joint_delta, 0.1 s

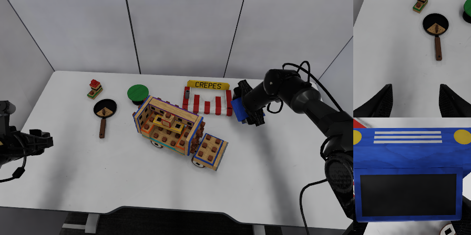R joints 11 113 -88 7 50 73, 453 -192 128, 31 17 -94, -85 -38 -35, 74. L joints 9 48 -45 0 50 1, 237 347 251, 63 11 -77, 17 -99 -1, 46. Camera 20 -8 695, 56 4 -83, 7 -100 0

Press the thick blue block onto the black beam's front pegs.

R508455540589516550459 L500500500500500500501
